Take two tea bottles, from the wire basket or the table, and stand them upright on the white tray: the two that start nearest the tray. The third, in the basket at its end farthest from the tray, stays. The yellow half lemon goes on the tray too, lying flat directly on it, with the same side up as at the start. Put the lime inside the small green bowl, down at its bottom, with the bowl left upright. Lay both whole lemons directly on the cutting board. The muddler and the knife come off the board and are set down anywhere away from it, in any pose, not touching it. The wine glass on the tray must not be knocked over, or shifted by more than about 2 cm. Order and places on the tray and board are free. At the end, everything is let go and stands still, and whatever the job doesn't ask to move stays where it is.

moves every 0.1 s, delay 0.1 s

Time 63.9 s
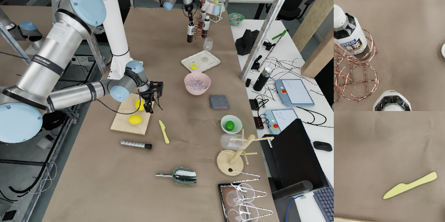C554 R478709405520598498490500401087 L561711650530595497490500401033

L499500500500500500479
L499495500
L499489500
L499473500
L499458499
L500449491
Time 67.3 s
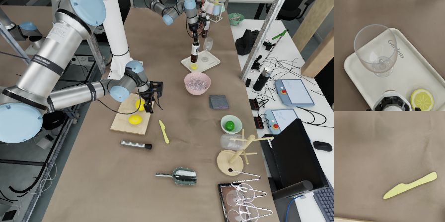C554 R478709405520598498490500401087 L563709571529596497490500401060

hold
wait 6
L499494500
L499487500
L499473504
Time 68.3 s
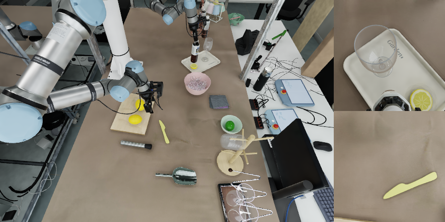C554 R478709405520598498490500401087 L563708571529596497490500401060

L499461506
L505463520501490499500
L511468534502481498500
L521478556503468497500
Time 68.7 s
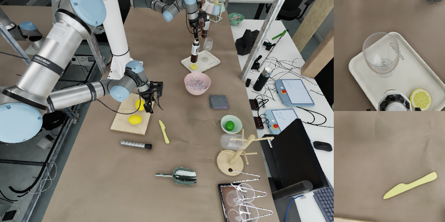C554 R478709405520598498490500401087 L563701574530595498494500400060

L529486574504459496500
L535493589505452495500
L538496598505448494500
L539498603505446494500
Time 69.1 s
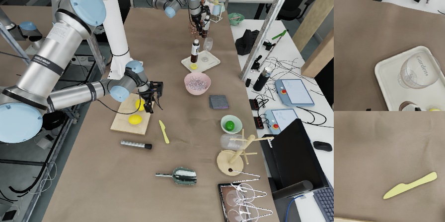C554 R478709405520598498490500401087 L571697591531594512528503404060

L540499606506445494500
L540500607506445494500
L540500607506445494500
L540500607506445494500
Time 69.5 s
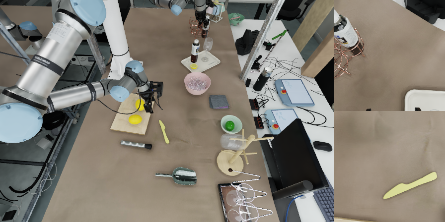C554 R478709405520598498490500401087 L581697616526592530568504426060

L540500606505444494500
L537499599505447494500
L535499593504450494500
L528499575504460495500
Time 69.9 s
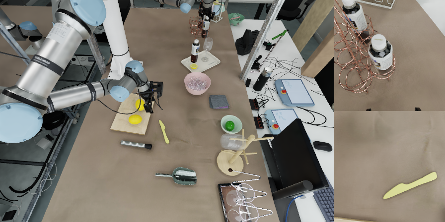C554 R478709405520598498490500401087 L591697641514589543593503464060

L522499558503469496500
L514499537502480498500
L508499522501488499500
L505499511501494500500
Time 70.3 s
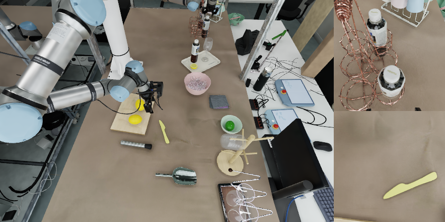C554 R478709405520598498490500401087 L596697654506588547599500487060

L502499505
L501499502
hold
hold
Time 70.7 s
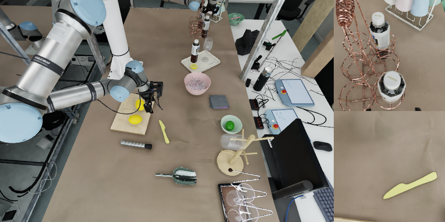C554 R478709405520598498490500401087 L597697656504588548599501490060

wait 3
L501503507
L502505515
L504515531
L504525545
L504532545
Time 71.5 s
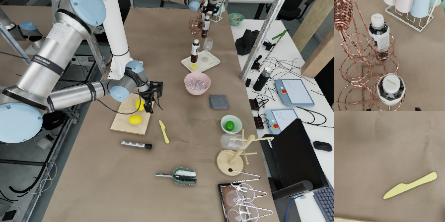C554 R478709405520598498490500401087 L598698660505588548599500490060

L503536540
L502533531
L501529523
L500521515
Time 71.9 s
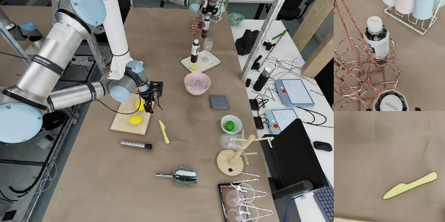C554 R478709405520598498490500401087 L599705668505588548599500490060

L499515509
L498510505499500500460
L498506503499500500460
L498504501499500500460
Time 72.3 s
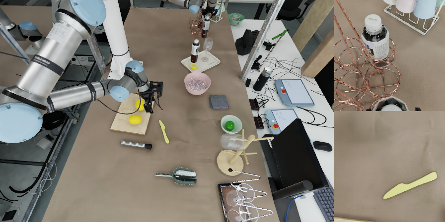C554 R478709405520598498490500401087 L599709671505588548599500490060

L499502500
L499500499500500500466
L500499499500500500477
L500499499500500500477
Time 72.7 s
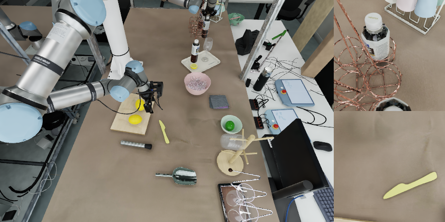C554 R478709405520598498490500401087 L599710671505588547599500490035

L500499499500500500477
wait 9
L499493498
L497488497
L495471495
L495455494
L496436495
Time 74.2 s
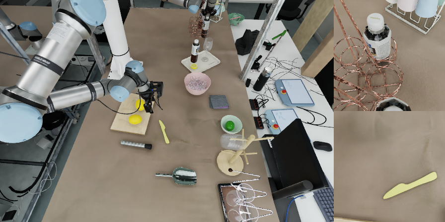C554 R478709405520598498490500401087 L598707671504588547599501490035

L498422496
L500421497
L501424498
L502429499
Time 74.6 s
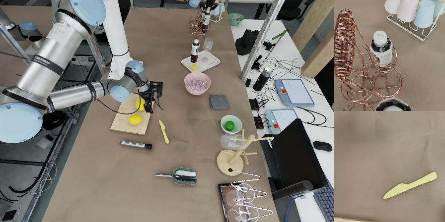C554 R478709405520598498490500401087 L597691670504588547600501490035

L503434499
L506431499
L508427499
L510422498
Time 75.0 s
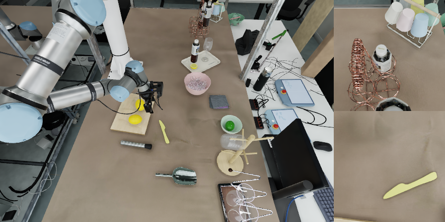C554 R478709405520598498490500401087 L597676670504588547600501490035

L511418496
L510418488
L509418480
L504424463
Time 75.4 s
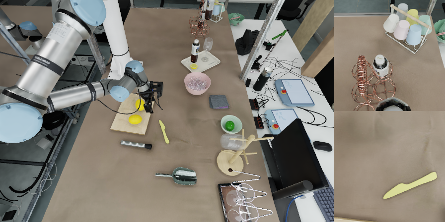C554 R478709405520598498490500401087 L600658668504588547599501490035

L500429448
L494441427
L489452411
L484462399
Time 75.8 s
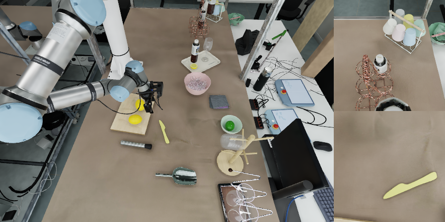C554 R478709405520598498490500401087 L599642655504588547600500490035

L481470391
L480474388
L479476386
L478477385
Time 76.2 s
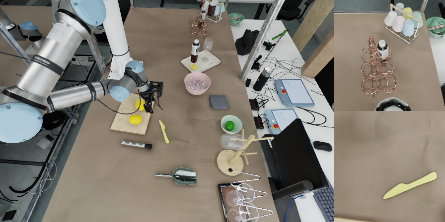C554 R478709405520598498490500401087 L595636629504588547600500490035

L478477385
L478477385
L478477385
L478477384
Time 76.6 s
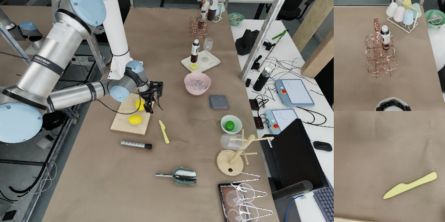C554 R478709405520598498490500401087 L589632602504588547600500490035

L478478384
L478486388
L479495393
L482507409
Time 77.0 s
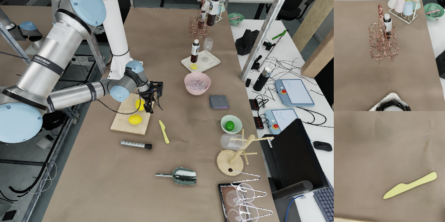C554 R478709405520598498490500401087 L584629575504588547600501490035

L485517425
L488527443
L491533457
L493539469
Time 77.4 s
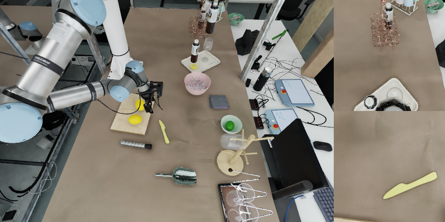C554 R478709405520598498490500401087 L580634558504588547600501490035

L495542477
L497545485
L498548491
L499549496
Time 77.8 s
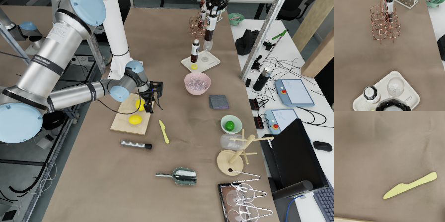C554 R478709405520598498490500401087 L578645553504588547599500490035

L500550498
L500550499
L500550500
L500550500
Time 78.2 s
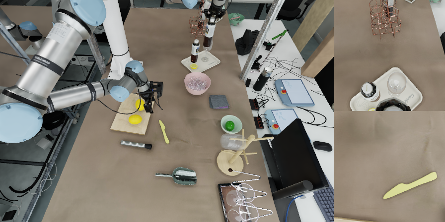C554 R478709405520598498490500401087 L578656552504588547599500490035

L500550500
L500550501
L500550501
L501537501
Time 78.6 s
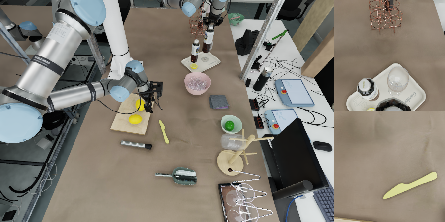C554 R478709405520598498490500401087 L578671552504588547599500490035

L501524500
L501513500
L501505500
hold
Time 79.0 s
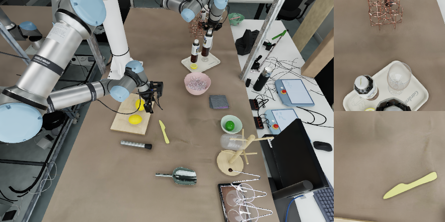C554 R478709405520598498490500401087 L578677552504588547599500490035

hold
L500498500
L500498500
L500498500
L500498500
L500498500
L500498499
L500498499
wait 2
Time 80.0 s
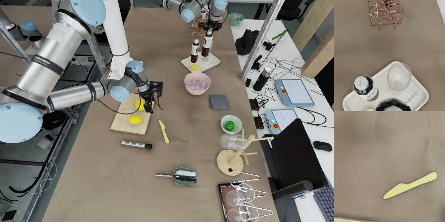C554 R478709405520598498490500401087 L578677552505588548599500490035

L500512500
L500525500
L500538500
L500549502
L500554502
L500556502
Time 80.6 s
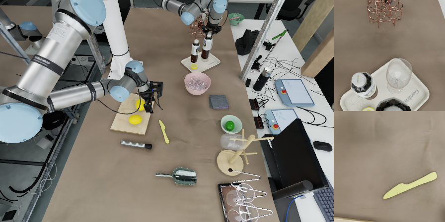C554 R478709405520598498490500401087 L579685552505588547599500490035

L499557502
L499557502
L499554503
L499551503
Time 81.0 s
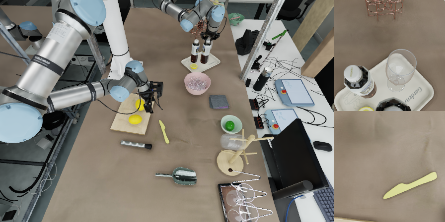C554 R478709405520598498490500401087 L579697551505588547599500490035

L499543503
L499536503
L499526503
L499518503
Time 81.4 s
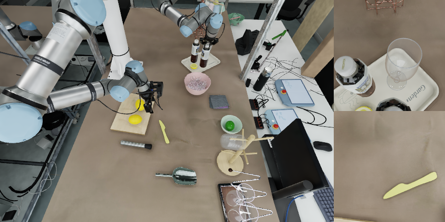C554 R478709405520598498490500401087 L579706551505588547599500490035

L499512503501500500525
L499508503501500500525
L499506503501500500525
L499503502501500500525
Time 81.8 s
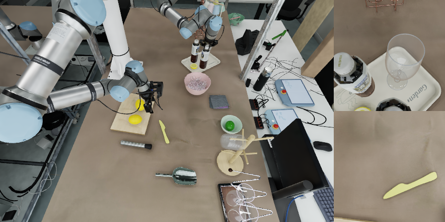C554 R478709405520598498490500401087 L579709552505588547599500490041

L499501501500500500520
hold
hold
L500498499
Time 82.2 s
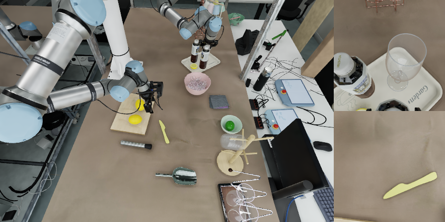C554 R478709405520598498490500401087 L578710553505588548599500490060

L500498499
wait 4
L501492500
L501485499
L501464497
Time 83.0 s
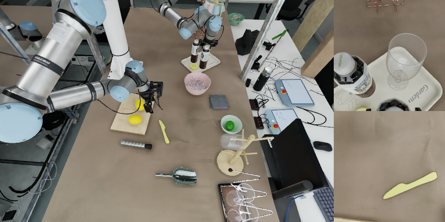C554 R478709405520598498490500401087 L578709552505588548599500490061

L500446495
L500430492500500500514
L500420492500500500514
L500429493500500500527
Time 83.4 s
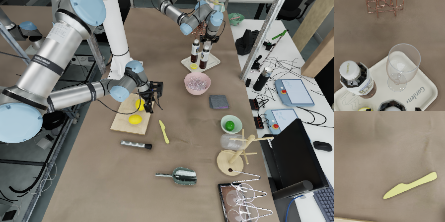C554 R478709405520598498490500401087 L578696551505588548599500490061

L500440494500500500527
L500459495500500500516
L500475497500500500513
L500486498
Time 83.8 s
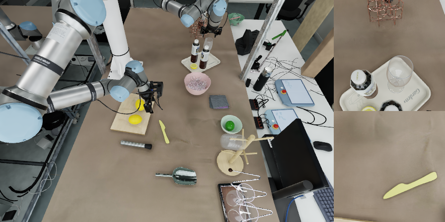C554 R478709405520598498490500401087 L578683550505588548599500490088

L500492498
L500495498
L500497498
L500498499
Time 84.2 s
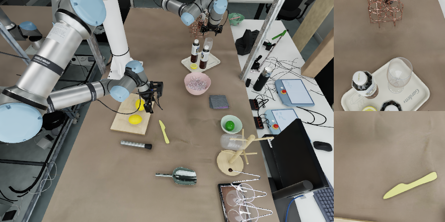C554 R478709405520598498490500401087 L578681550505588548599500490088

hold
hold
hold
hold
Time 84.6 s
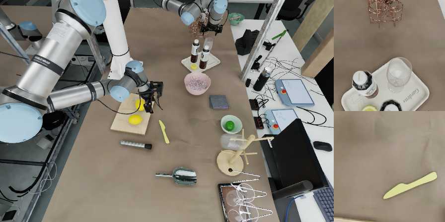C554 R478709405520598498490500401087 L578681550505588548599500490088

hold
hold
hold
hold
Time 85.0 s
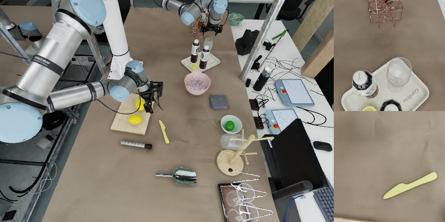C554 R478709405520598498490500401087 L578681550505588548599500490088

hold
hold
hold
hold
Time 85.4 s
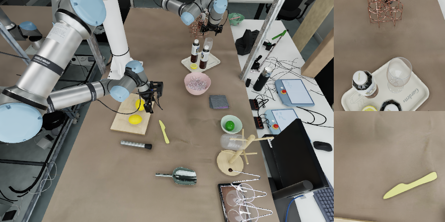C554 R478709405520598498490500401087 L578681550505588548599500490088

hold
hold
hold
hold
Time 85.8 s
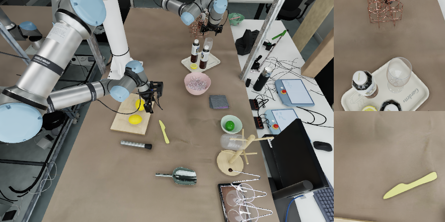C554 R478709405520598498490500401087 L578681550505588548599500490088

done
